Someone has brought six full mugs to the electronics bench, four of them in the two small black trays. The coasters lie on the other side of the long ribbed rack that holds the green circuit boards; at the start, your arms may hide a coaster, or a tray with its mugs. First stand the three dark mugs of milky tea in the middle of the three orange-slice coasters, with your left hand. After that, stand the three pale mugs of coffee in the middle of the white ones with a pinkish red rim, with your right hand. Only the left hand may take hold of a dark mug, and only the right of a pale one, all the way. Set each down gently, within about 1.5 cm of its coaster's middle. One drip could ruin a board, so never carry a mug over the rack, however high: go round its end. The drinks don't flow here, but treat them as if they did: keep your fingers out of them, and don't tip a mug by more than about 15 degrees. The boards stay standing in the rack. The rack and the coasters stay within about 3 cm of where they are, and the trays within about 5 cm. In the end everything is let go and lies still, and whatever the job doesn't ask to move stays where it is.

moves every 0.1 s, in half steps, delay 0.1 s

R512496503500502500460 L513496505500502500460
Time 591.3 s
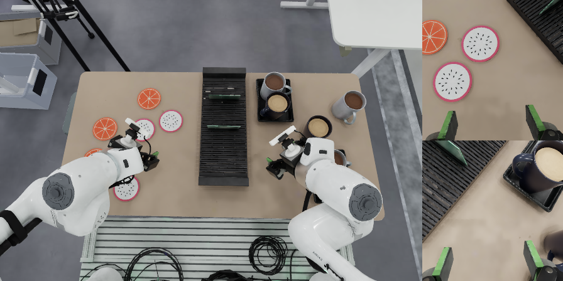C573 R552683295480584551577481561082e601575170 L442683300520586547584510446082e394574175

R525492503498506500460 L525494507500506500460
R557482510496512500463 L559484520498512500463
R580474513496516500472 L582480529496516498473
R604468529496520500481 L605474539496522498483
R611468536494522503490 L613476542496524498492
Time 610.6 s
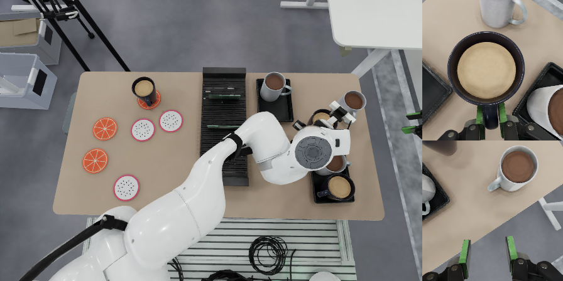C573 R648665311467592520551499586042e611578195 L583686310539584537569500427016e455627224

L504494500
L504494500
L504492500
L504492500
L504492500
L502496500
hold
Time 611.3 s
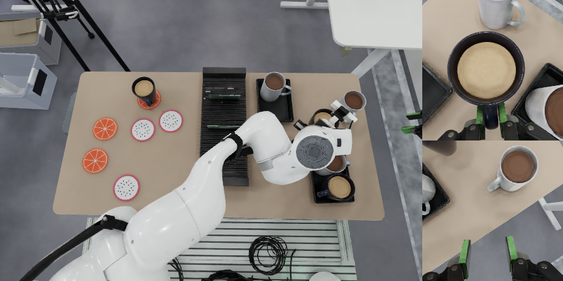C573 R648665311467592520551499586042e611578195 L583685310539584537569500427016e455627224

hold
L493498491
L484500482
L466500464500496500490
L450498451
L438498432500496502490
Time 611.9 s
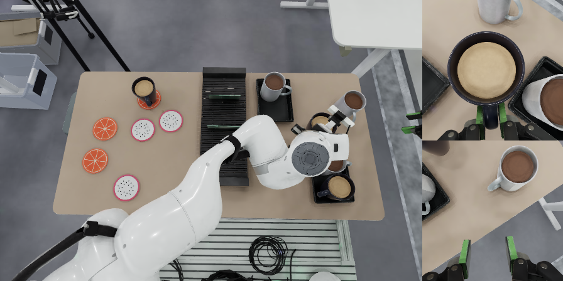C573 R648665311467592520551499586042e611578195 L580685305540584537569499428016e451618222

L433500423500496500490
L428500411502494500490
L424502400502494500490
L427500385502492500490
L431498383502492500490
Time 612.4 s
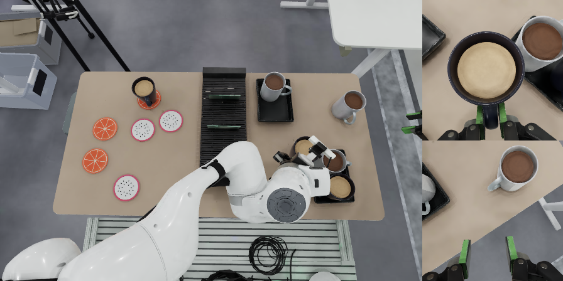C573 R648665311467592520551499586042e611578195 L564685282538584539572500431016e439596209

L435500385502494500490
L433500387502494500490
L422498398502492498490
L411498401502492498490
L399498411502482500490
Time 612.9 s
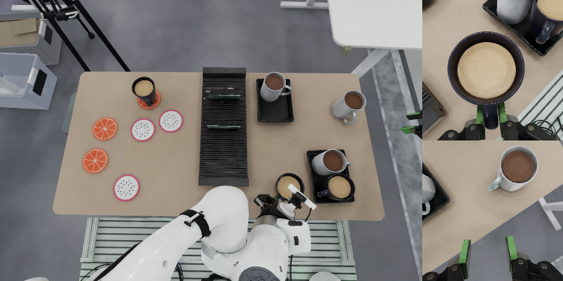C573 R648665311467592520551499586042e611578195 L547685252536584541576500435016e424582193

L394498417502474500490
L386494430502462502490
L379494441502454500490
L369496462502452502490
L370498470502452500490
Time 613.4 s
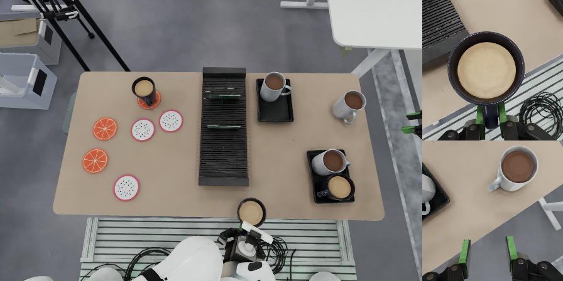C573 R648665311467592520551499586042e611578195 L518685233522583551592500461016e403575179

L365498495500450500490
L362496511502450502490
L369496537500456502490
L375498548500462500490
L383500565500474500490
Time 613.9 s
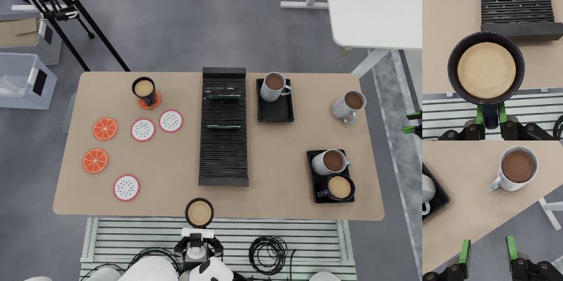C573 R648665311467592520551499586042e611578195 L485685235499583555600500503016e385575169

L385498573502482502490
L397498584502488500490
L402500593502488500490
L409500601500488500490
L413500602500488502490
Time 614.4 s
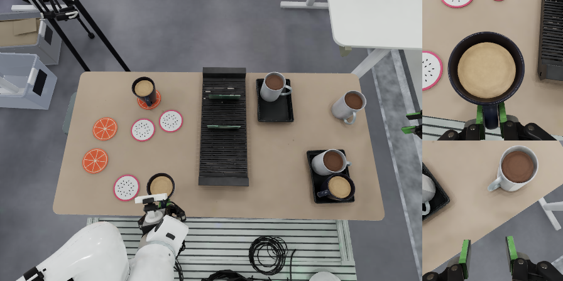C573 R648665311467592520551499586042e611578195 L457685256490583554598500519016e375578163

L419498604502488500490
L417502606502486500490
L415502602500488500490
L411500601500488502490
L408500597502488502490
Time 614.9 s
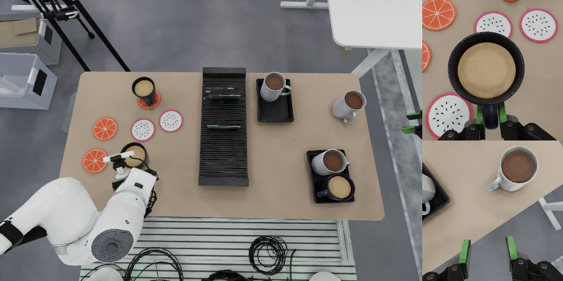C573 R648665311467592520551499586042e611578195 L435685282483584552595499531016e381576167

L408502595502488502490
L405502591500488500490
L402500591500486500490
L405500585500488502490
L412502578500490502490
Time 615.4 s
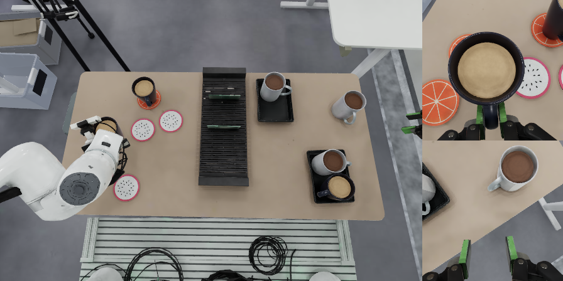C573 R648665311467592520551499586042e611578195 L409686305477583550590499543016e387575179

L434510562500492500490
L449518546
L474534523500496500490
L487544511
L494534505
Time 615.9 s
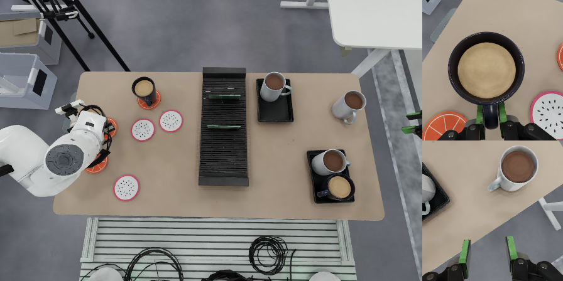C573 R648665311467592520551499586042e611578195 L396691317474584549588500548016e392575191

L496520504
L494510503
L496512500
L498510500
L496506500
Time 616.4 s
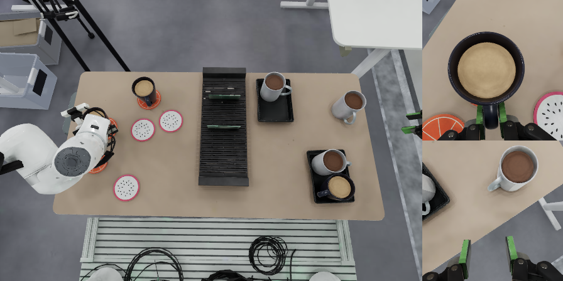C573 R648665311467592520551499586042e611578195 L396696318474583549588499548016e394576195

L496506500
L496506500
L496506500
L496506500
L496506500
L496506500
L498502500500500500527
L502500498500500500527
L502500498500500500526
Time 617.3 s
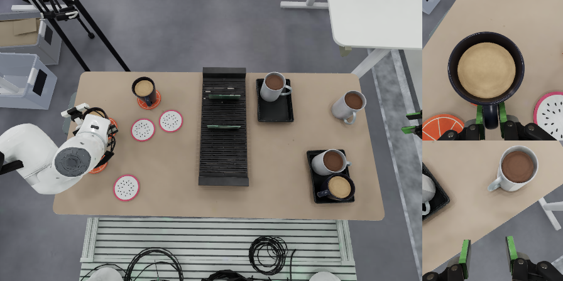C573 R648665311467592520551499586042e611578195 L396696318474583549588499548021e394576195

L498502496498498502517
L495502494498498502508
L497502494
L497504494
L497504494
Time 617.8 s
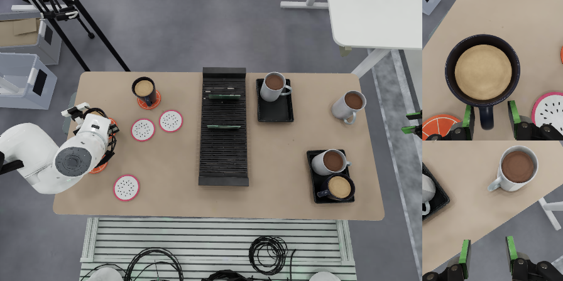C573 R648665311467592520551499586042e611578195 L397695318474583549588500548043e394576195

L498504496
hold
hold
L503488494
L507476487
L519444468
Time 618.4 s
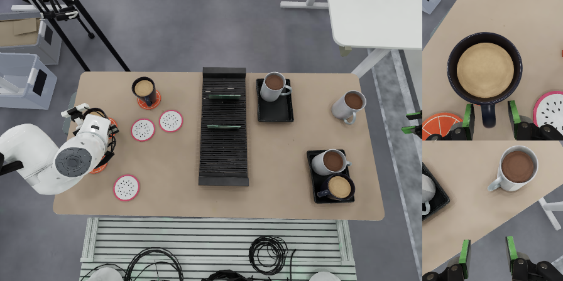C573 R648665311467592520551499586042e611578195 L397694317473583549588500548043e393576193

L529424453
L558418443498508500500
L578430443498514500500
L607466452496524498500
L618486459496530498500
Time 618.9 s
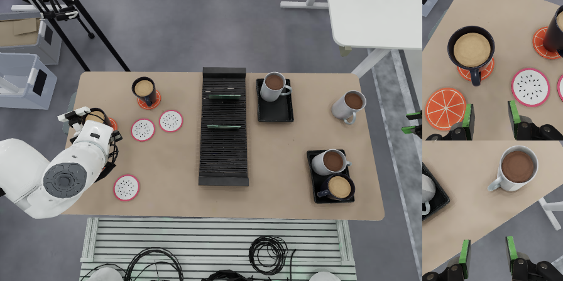C573 R648665311467592520551499586042e611578195 L411677305478583551591500541043e385575174

L627502464496534498500
L625500468496534500500
L625500468496534498500
L625502470496534498500
L625504470496534498500
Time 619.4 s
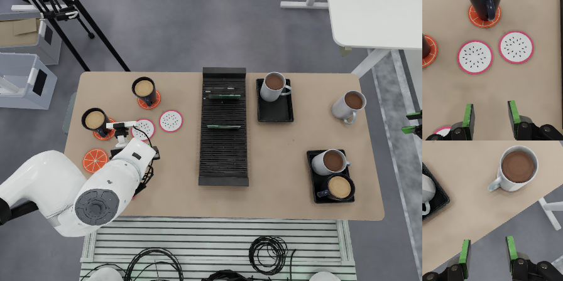C573 R648665311467592520551499586042e611578195 L444676295495585552599500510043e385575174

L627502470496534500500
L628500472496536500500
L626500472496534500500
L625502470496534500500
L627502470496534500500
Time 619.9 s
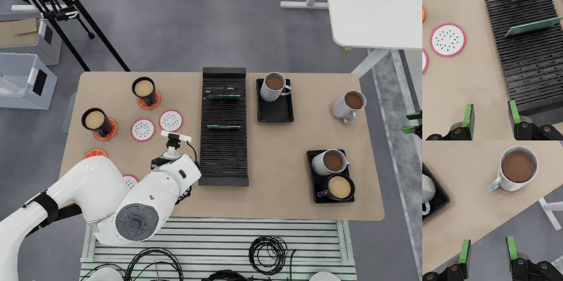C573 R648665311467592520551499586042e611578195 L477676286511587549598500478043e393575180

L629502469496532500500
L628502472496532500500
L630502471498532500500
L628502472498532500500
L628504472496532502500
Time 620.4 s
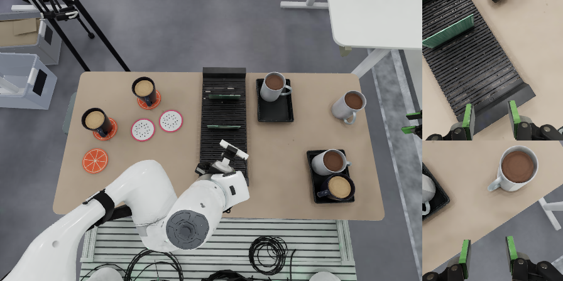C573 R648665311467592520551499586042e611578195 L510676277524588541586500449043e406576188

L629502469496532502500
L629502469496530502500
L629502469498530502500
L627502470496532502500
L629502469496532502500
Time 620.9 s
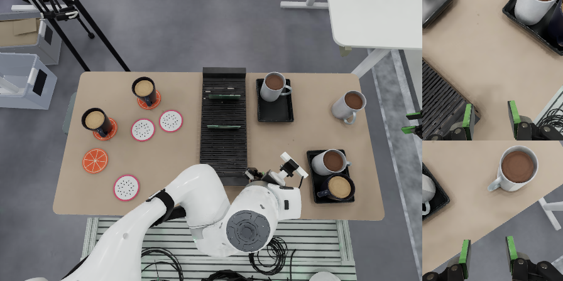C573 R648665311467592520551499586042e611578195 L543677268533589531568500426043e424582195

L630502471496530502500
L630502471498530502500
L618502473498528502500
L606500476498526502500
L573500486498518502500
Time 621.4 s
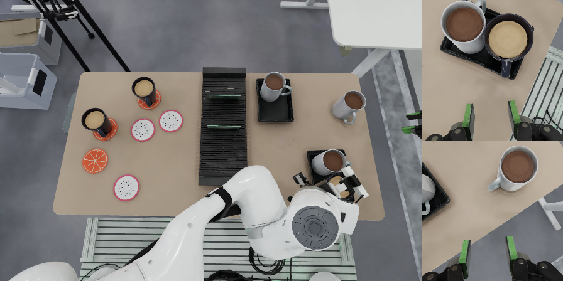C573 R648665311467592520551499586042e611578195 L575677260538590519545500411043e441594203

L547500493498510502500
L518500500
L506500499
hold
hold
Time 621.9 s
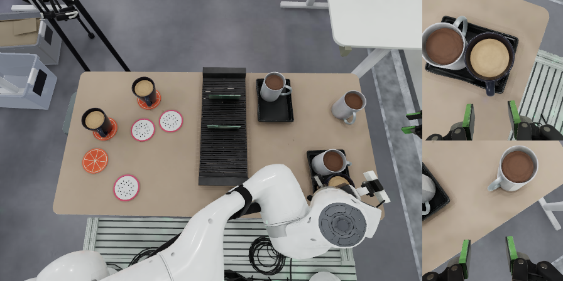C573 R648665311467592520551499586042e611578195 L583677258538591516539500408043e448601205

hold
hold
L504514504
L511526505500502500500
L521556510500506500500
L532578515500508500500
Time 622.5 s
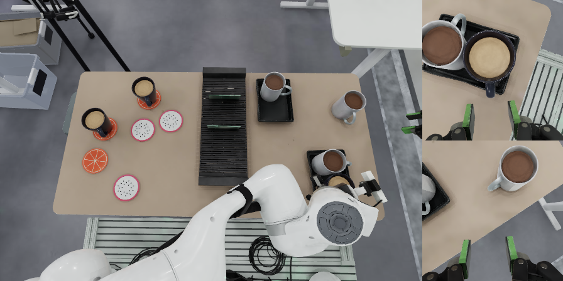C573 R648665311467592520551499586042e611578195 L584681258538591516538500407043e449602206

L532576513
L529558511
L515528506
L508516503
L504508504502500500460
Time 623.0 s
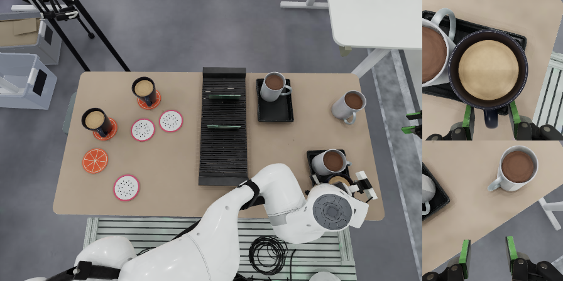C573 R648665311467592520551499586042e611578195 L590696261539591514535499406043e456612209

L506502503502500500460
L504500504500500500461
L502502502500500500471
L502502502500500500481
L502502500500500500484
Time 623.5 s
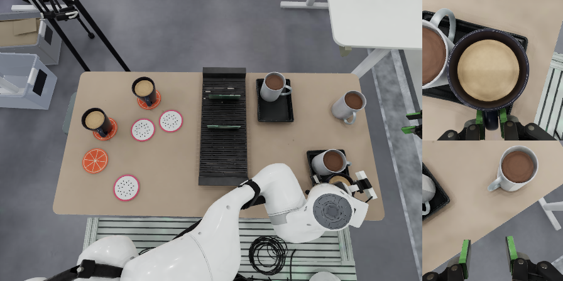C573 R648665311467592520551499586042e611578195 L590696261539591514535500406016e456613210

L502502500500500500484
L502494500500500500484
L502486500
L500466500
L500446500
L500434500
L500438498
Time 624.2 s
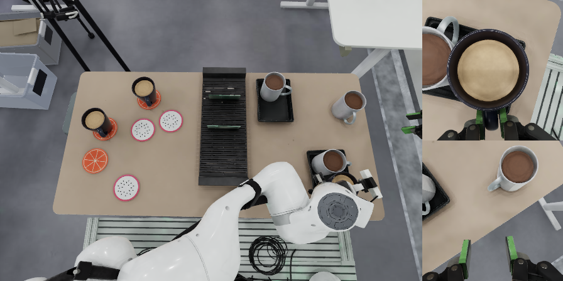C573 R648665311467592520551499586042e611578195 L590690261539591514535500406016e455612209

L502458500
L500470500
L500484500
L500488500
L500492500
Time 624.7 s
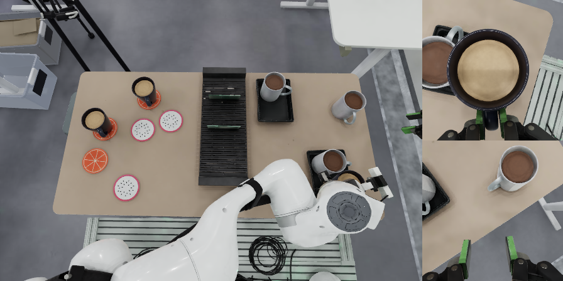C573 R648665311467592520551499586042e611578195 L590683261539591514535500406016e454610209

L500492500
L500492500
L500492500
L500492500
L500496500
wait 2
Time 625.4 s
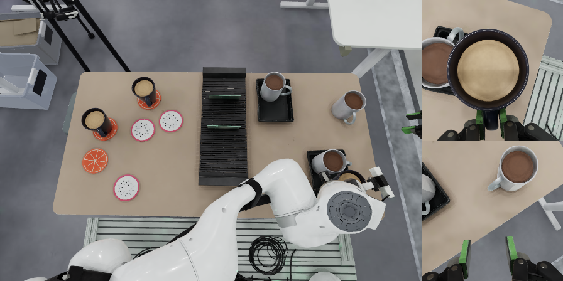C573 R648665311467592520551499586042e611578195 L590682261539591514535500406016e453609208

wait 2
L488498497500502500490
L477498494500504500490
L444500488500508500490
L422500483500512498490
L390502474500516498490
L376500472500518498490
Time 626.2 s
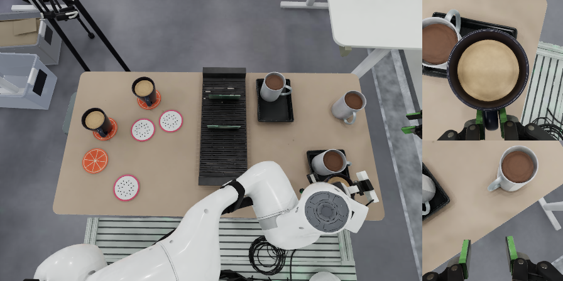C573 R648665311467592520551499586042e611578195 L578682258540591511528500404016e444599207

L367502466500518498490
L368500468500520498490
L368500468500520498490
L368500468500520498490
L366500473500518498490
